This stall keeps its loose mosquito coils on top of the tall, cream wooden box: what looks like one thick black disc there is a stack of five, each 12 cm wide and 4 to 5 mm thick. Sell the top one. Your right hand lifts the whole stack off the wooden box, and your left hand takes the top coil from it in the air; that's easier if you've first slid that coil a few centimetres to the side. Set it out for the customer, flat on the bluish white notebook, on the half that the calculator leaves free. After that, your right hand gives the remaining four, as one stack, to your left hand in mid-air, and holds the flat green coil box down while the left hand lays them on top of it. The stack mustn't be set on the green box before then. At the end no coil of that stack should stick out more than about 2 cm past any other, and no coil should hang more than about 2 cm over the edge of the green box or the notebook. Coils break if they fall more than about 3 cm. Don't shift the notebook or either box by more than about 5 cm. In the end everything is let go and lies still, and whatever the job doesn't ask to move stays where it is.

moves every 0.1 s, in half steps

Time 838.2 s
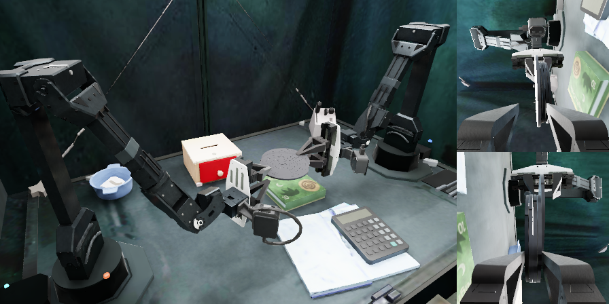C529 R547595415411502455502600500017 L525589392573501569502400499033

R503496495 L511498518
R502498497 L509498517
R502498497 L506500517
R499496497 L507498516
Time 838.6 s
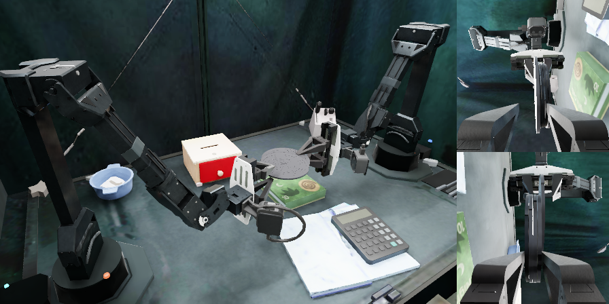C529 R547595415411501455502600500017 L527589393573501568503400499033

R500498496 L506498517
L504500514
L500498512
L498500508
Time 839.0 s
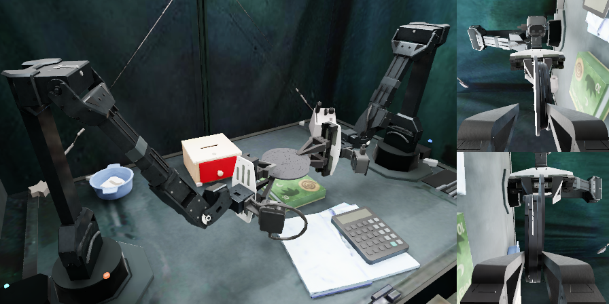C529 R547595415411501455502600500017 L528589395573501568503400499033

L499498506
L497498505
L497498505
L497500505
L497498505
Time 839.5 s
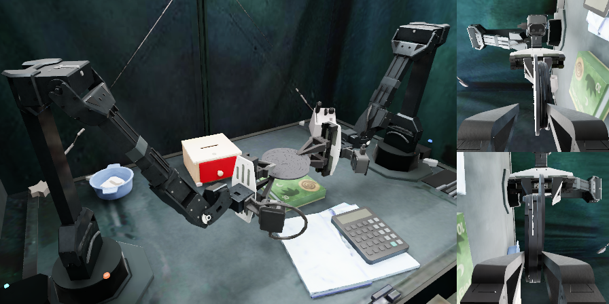C529 R547595415411501455501600500017 L528589395573501569502400500033

hold
hold
hold
hold
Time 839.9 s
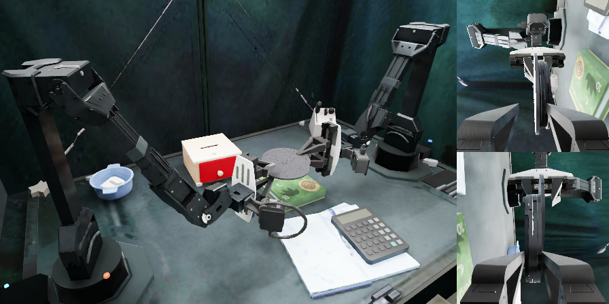C529 R547595415411501455501600500017 L528589395572501569502400500033

L501498498498500499467
L500498500500500500467
L500498500500500500482
hold
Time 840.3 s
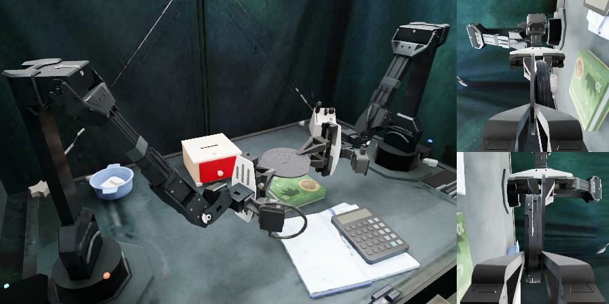C529 R547595415411501455501600500017 L528589395572501569502400500003

hold
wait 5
L498494496
L497488494
L498482480499506497497
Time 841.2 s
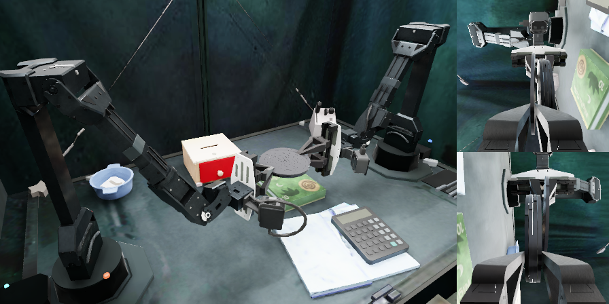C529 R547595415411501455501600500017 L527587396572501569502400500003

L501478466498512496497
L510480446497524498497
L518486432496532500497
L528496424494538503497
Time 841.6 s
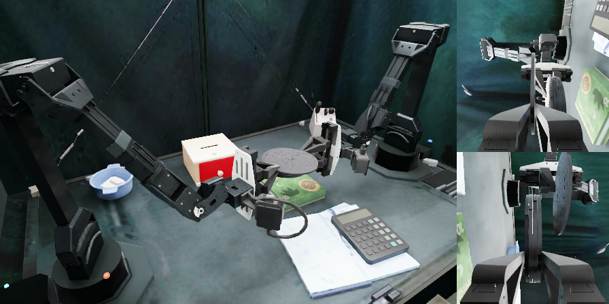C529 R547595415411501455501600500017 L530582387581500559499400502003

L531502421494542506497
L533516422494542510497
L531526426495542513497
L528546435494538522497
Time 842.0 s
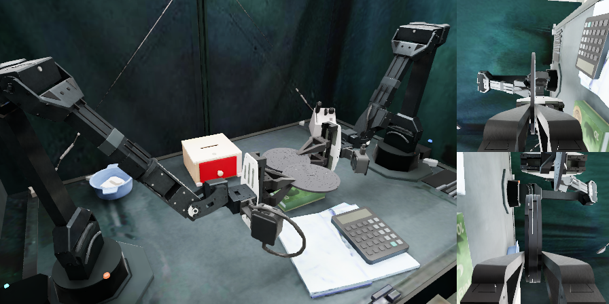C529 R547595415411501455501600500017 L536584375592507538505400506003

L525558445494536527497
L521572464495530532497
L517578482497522533497
L512566491498514527497
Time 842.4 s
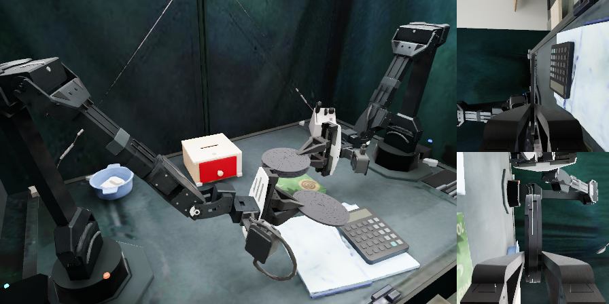C529 R547595415411501455501600500017 L540594368595523521523403506003

L508556498497508521497
L506552501496506519497
L504550505497504517497
L503542506498502515497
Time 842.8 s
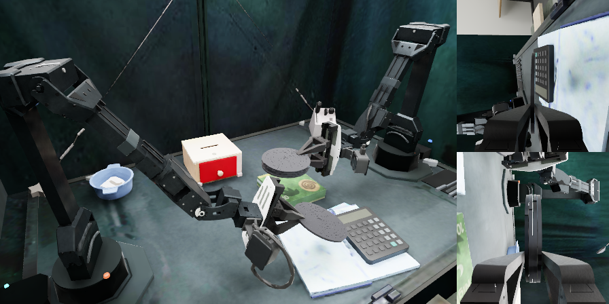C529 R547595415411501455501600500017 L541602368593533517532406505003

L502538504497502512497
L502528501497502510497
L501524503498500508497
L501524503498500508497
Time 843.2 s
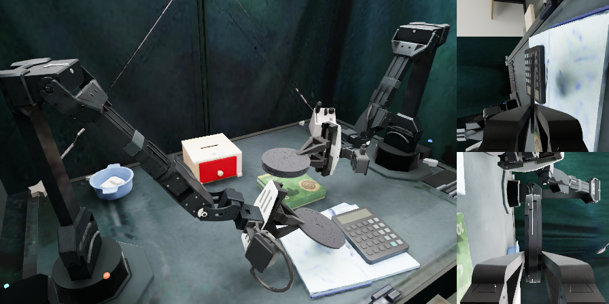C529 R547595415411501455501600500017 L541605369591537516537407505003

L500526504498500508497
L500528507498500508497
L500524504498500508497
L501516503
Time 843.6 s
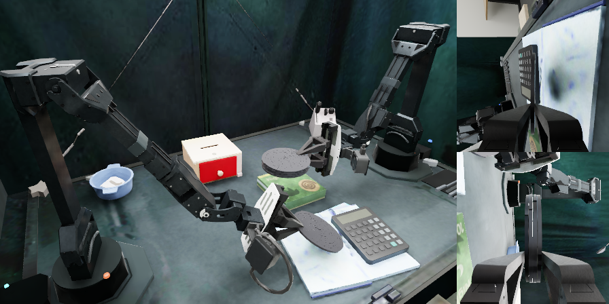C529 R547595415411501455501600500017 L541608369590540515540408505003

L499512502
L499510502
L499510502
L499510502
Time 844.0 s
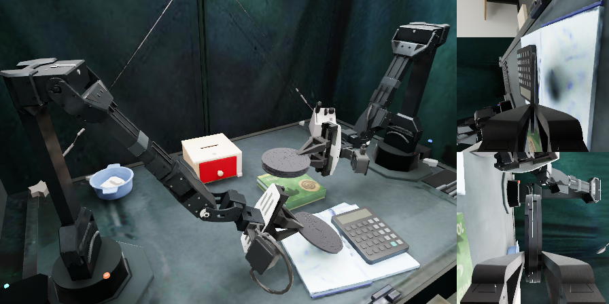C529 R547595415411501455501600500017 L541608369590541515541409505003

L499508502
L500506500
hold
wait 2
L500504500
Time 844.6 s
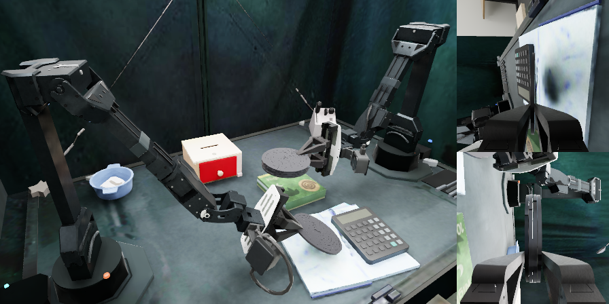C529 R547595415411501455501600500017 L541609369590542515541409506003

L500510500
L501520498500500500508
L501530498
L499530497500502500514
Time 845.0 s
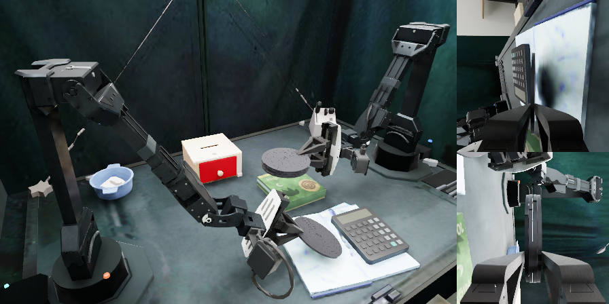C529 R547595415411501455501600500017 L542612370590542515541409506006

L498526499
L497518498500500504500
L496516500499500509496
L496518500497500521504
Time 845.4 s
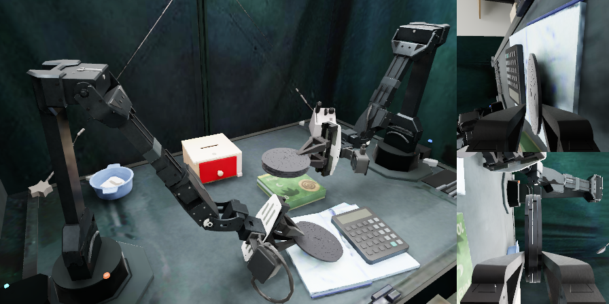C529 R547595415411501455501600500017 L542616369588545515545411507016

L497520498496502530505
L492518498495502536511
L488512497495500536507
L476504498496500528506
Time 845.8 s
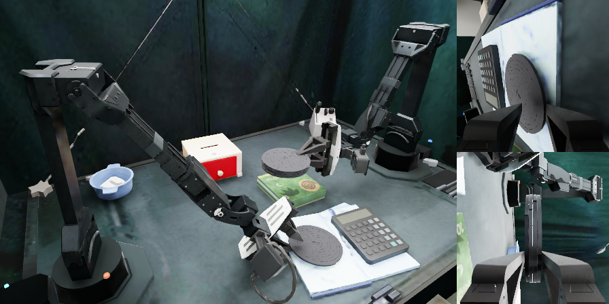C529 R547595415411501455501600500017 L540621369576564513563423510027

L466496494497500517500
L461480496500500504500
L455470502502498497500
L454462520504494484500
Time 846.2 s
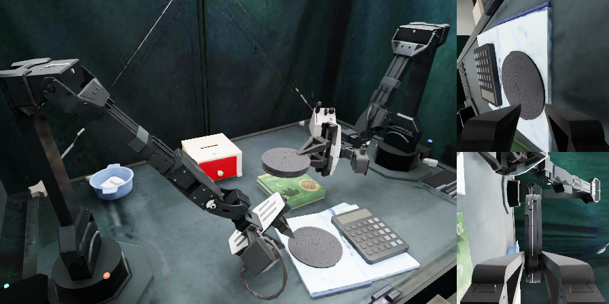C529 R547595415411501455501600500017 L535617369574565513565424511028

L461456535508490474500
L465452554510486467507
L468454560512484463507
L468454564513484461507
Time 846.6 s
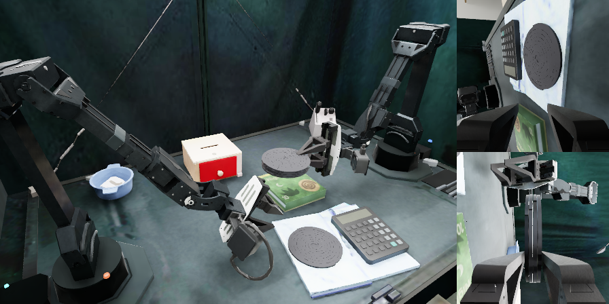C529 R547595415411501455501600500017 L530609379585548523547412511035

L469454565514482460500
L468452567514482460506
L467454566514482460505
L465458565513484461506
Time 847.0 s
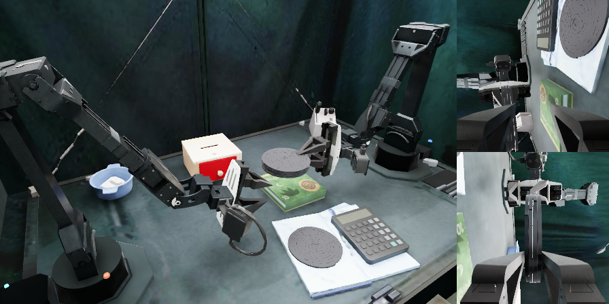C529 R547595415411501455501600500017 L525599391591522536521403507042

L467458566514484464500
L472468553512486470500
L478476543509490475500
L497492529505494487500
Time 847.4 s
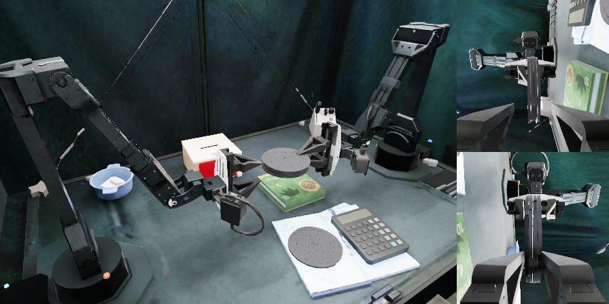C529 R547595415411501455501600500017 L521592401590503544503400501045

L515500522
L516500512
L518500508
L518502508
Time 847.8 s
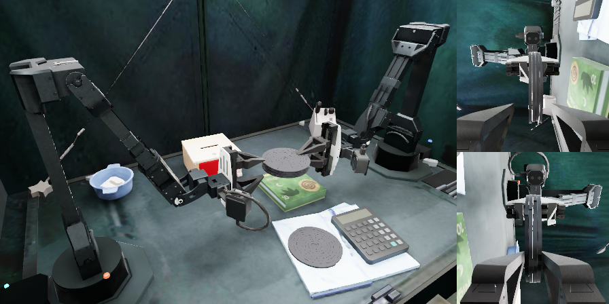C529 R547595415411501455501600500017 L524592404589501545501400501045

L521504507
L519504506
L519502504
L513502498
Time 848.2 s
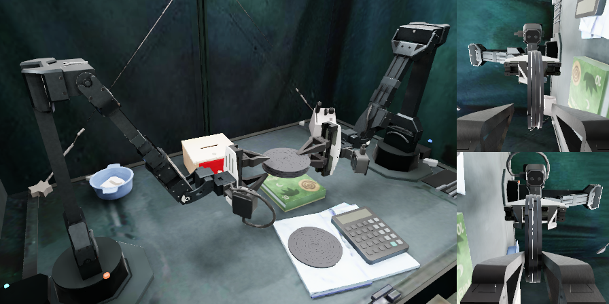C529 R547595415411501455501600500017 L527592406589501546501400501045

L513500498
L514502499
L514502499
L510502499
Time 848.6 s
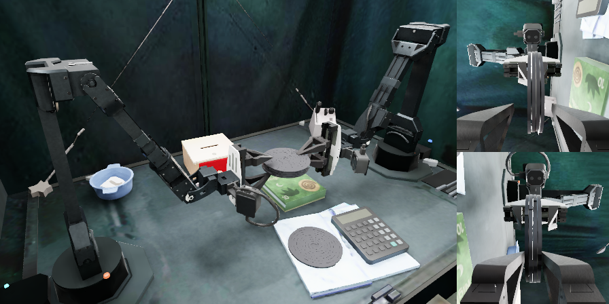C529 R547595415411501455501600500017 L528592406589501546501400501045

L505502496
L503502495
L503500495
L503504495
L503502495
L503502495
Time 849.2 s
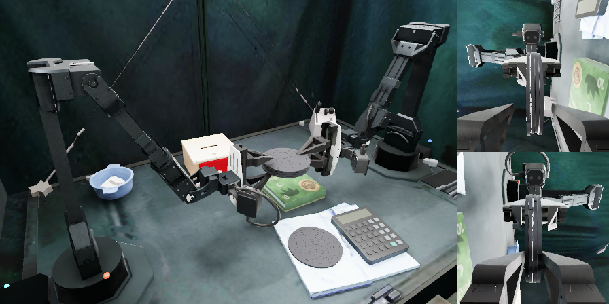C529 R547595415411501455501600500017 L529593406589502546501400501045

L502500497
hold
hold
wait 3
L499500502500500500460
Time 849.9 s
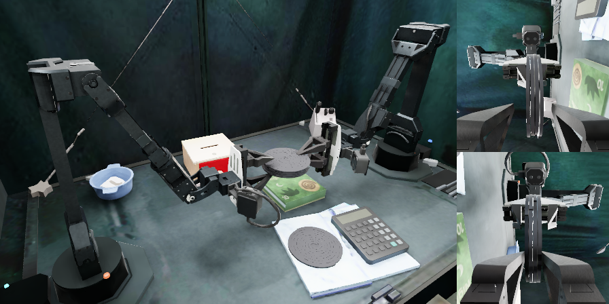C529 R547595415411501455501600500017 L529593406589502545502400500038

L500500500500500500460
L500500500500500500469
L500498500500500500483
L500498500500500500483
L500498500500500500483
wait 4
R500500500502500501517
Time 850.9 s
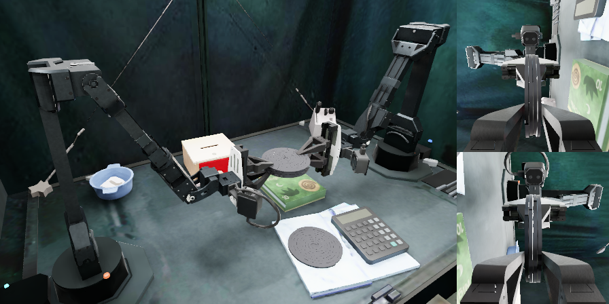C529 R547595415411501455501600500018 L529593406589502545502400501018

R499498502502500501517
R499498502502500501514
hold
hold
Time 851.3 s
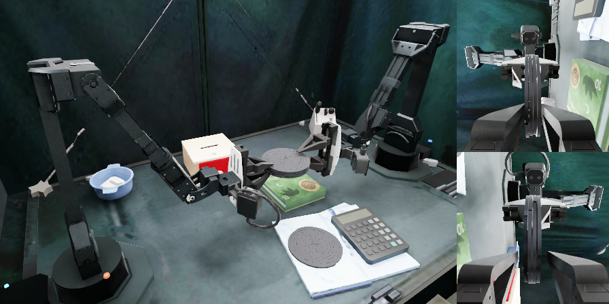C529 R547595414411501454501600501033 L529593406589503545503400501018

L500496500
L500496500
R509498505 L500496500
R517498510 L499496502
R534506517502500497500
R547512522503500490500
R547528518509500480492
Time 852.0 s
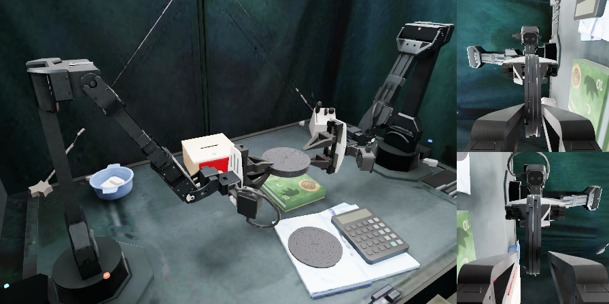C529 R552595417411504454503600502032 L529593406589502545502400500018

R545544514514498471492
R540554507518496464488
R537558503521496459492
R537560500522496457489
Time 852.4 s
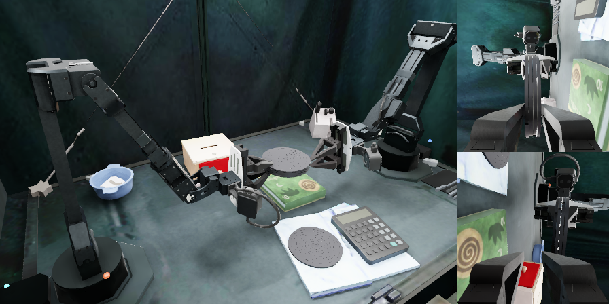C529 R558602418415527455523596513018 L529593406589502545502400500018

R536562502522496457492
R532558500522496457491 L504508509498498503490
R529552498521496459495 L509516517496496507490
R524548498518498464500 L521532535491492516490
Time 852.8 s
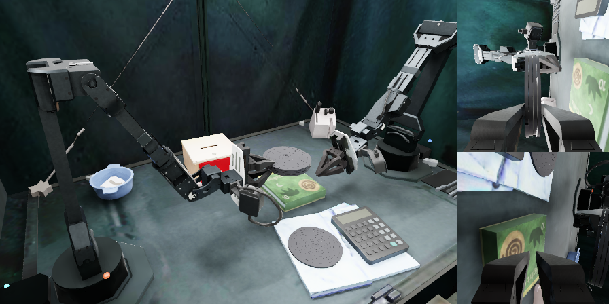C529 R564612419426553458546585526006 L531593407589504546504400501018

R522542499514498471500 L527546545488490521490
R513530498511498481500 L521542540491490520490
R508524498507498488493 L516540537492490518490
R504524498505500491493 L515536534491492516490
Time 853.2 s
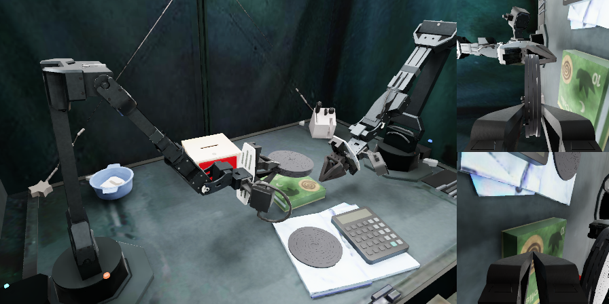C529 R566616419432562461554578532000 L535598414585515550513401507018

R504522498503500495500 L515534530492494514490
R504520498 L511532525493494512490
R504516498500500496500 L508526523494494510490
R505516499 L505522519495496509490
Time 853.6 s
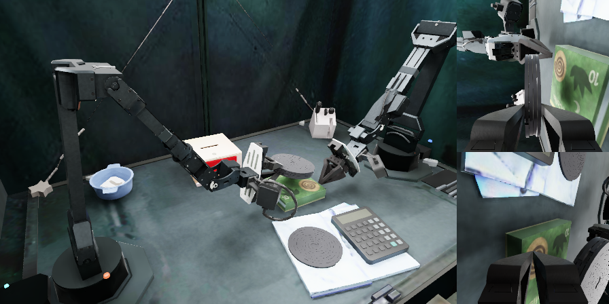C529 R566618419433563461554578532000 L537601417583521552518402511018

R504516500 L503520515496496507490
R503514499 L503520515498496508490
R503516502 L504518514498496508490
R504516500 L504520514496498507490
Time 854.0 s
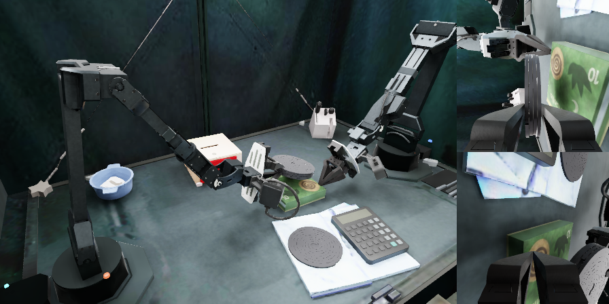C529 R566619418433563461554578532000 L538603419581524553521403513018

R506518501 L505518512497498505490
R506514501 L501516510497498505490
R505512503 L499512506
R505512503 L497510505
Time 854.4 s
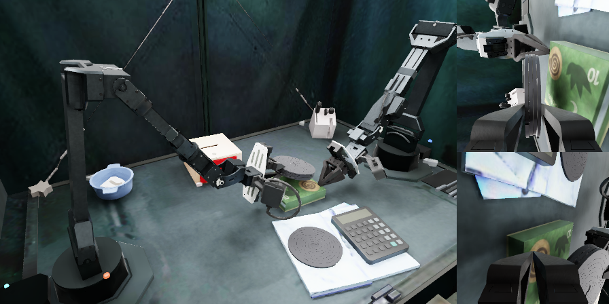C529 R566619418433563461554578532000 L539604420581526553522403514017

R508514502 L497510505
R508512502 L497510505
R505510503 L498506503
R505508503 L499506502
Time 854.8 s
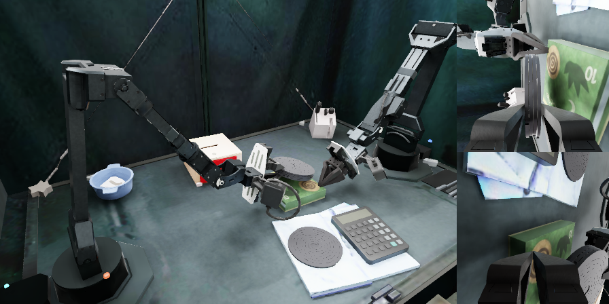C529 R566620418433563461555577532000 L539605420581527553522404515017

R503506502 L499504502
R503506502
R503504502
R503504502
hold
R503504502
hold
R503504502
R503504502
R503504502 L487500502
R503504502 L477500503500496500490
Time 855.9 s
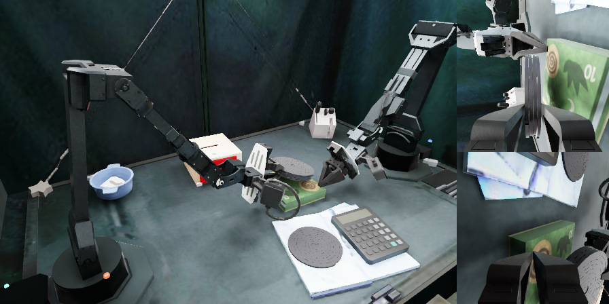C529 R566620418433563461555577532000 L538605421580527553523404514017

L468500503
L465498501501494498490
R503504502 L475500499
R503504502 L486506497
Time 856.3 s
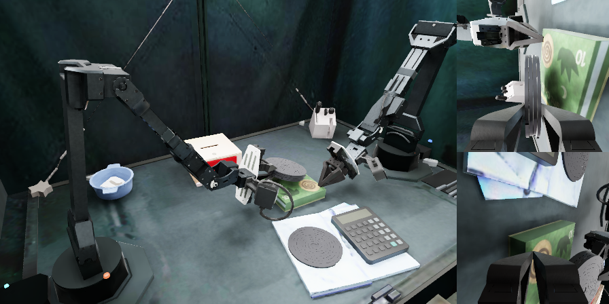C529 R566620418433563461555577532000 L534606422579527556522404515017

L494514494
L494524494
R503504502 L493528496499500502508
L493524496
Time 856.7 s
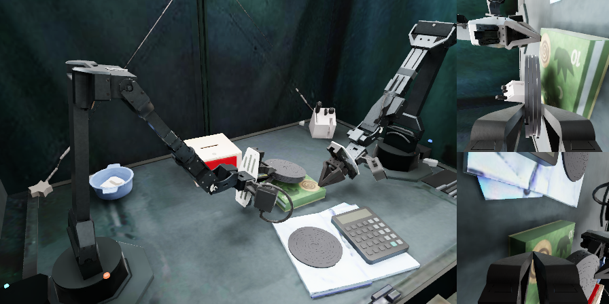C529 R566620418433563461555577532000 L534608422579526556521403514018

L496516495496502502514
L496512495495502504505
R504504500 L497512498491500511506
L499512497488500516500
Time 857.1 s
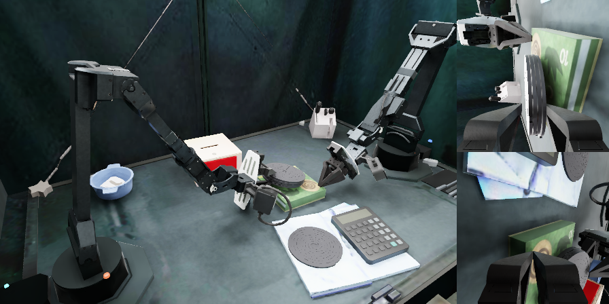C529 R566620418433563461555577531000 L533612422577532555526405518027

R503504502 L502508501483500522511
L504504500480500528509
R502502501 L496502495481500526509
L490500490484500521505
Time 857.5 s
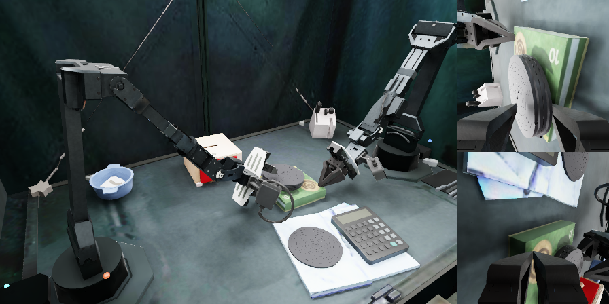C529 R566620418433563461555577531000 L533614422571550550541413528039

R503504502 L477494480490500513500
L468496472496500507500
L456480463
L448470458
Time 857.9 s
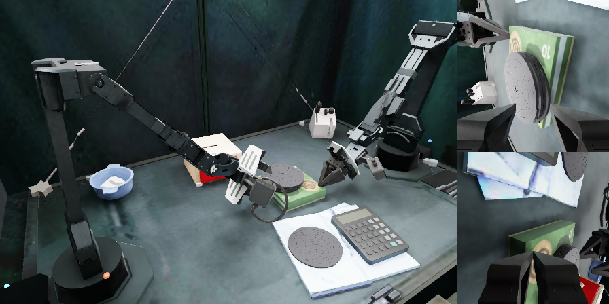C529 R566620418433563461555577531000 L528611419568553550544415530041

R502496501 L450452458497502501510
R502492501 L457442462497502501510
R502492501 L469454470499502502506
R501478498500500500514 L477466480499500502505
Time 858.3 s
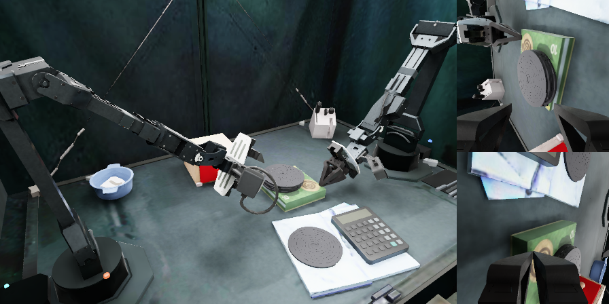C529 R567620419434565462556576532001 L522601415569553550543415530051

R499464495499498502507 L482472483496500502505
R502454489496496507520 L489484487
R496446484493496512516 L496494491
R493446480492494514510 L499500495
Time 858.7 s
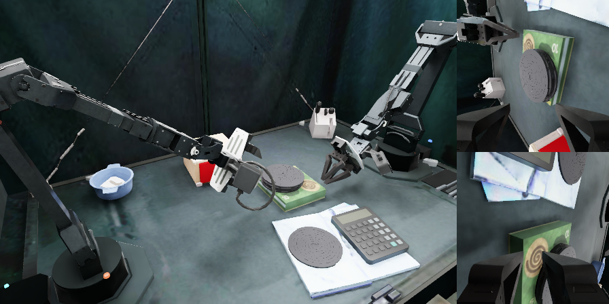C529 R569616418435564460556576533021 L520598413568554549544416531054

R495454481493494512525
R495458481495494513524 L500500496
R494462483495496513513
R494464483493496512500 L502500497
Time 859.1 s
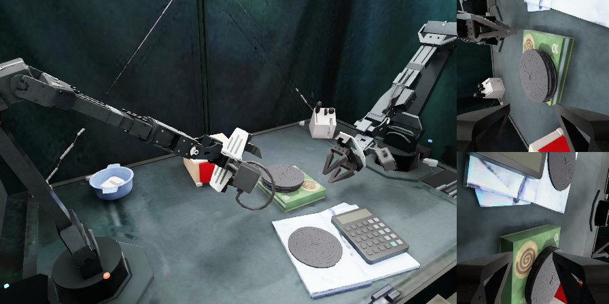C529 R570612417433561457552579533045 L520598413568554549544416531054

R493466484491498511500 L502502497
R495468485494496510510
R496470486494496510510
R495472488495498509506
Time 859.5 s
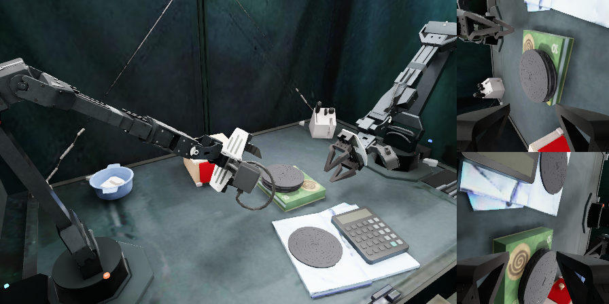C529 R570610415432559455549581532054 L520598413568554549544416531054

R494478490494498506500
R493482492497498505500
R492482493497500505500
R491480495496500507500
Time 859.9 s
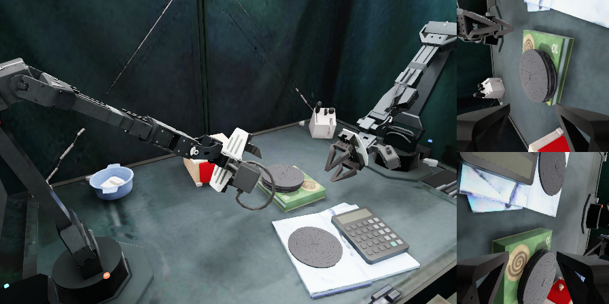C529 R570609415432558455549581532054 L520598413568554549544416531054

R492480493496500507500
R492484493497500505500
R494488494
R494490494
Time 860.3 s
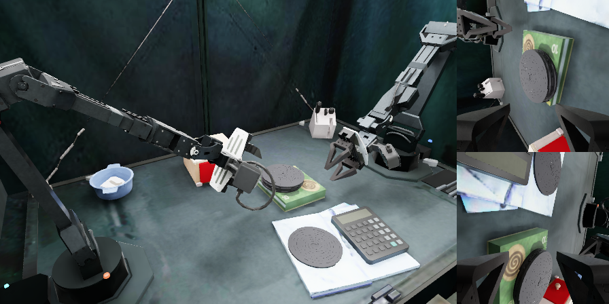C529 R570608414431556454547583531054 L520598413568554549544416531054

R497494498
R498496499
hold
hold
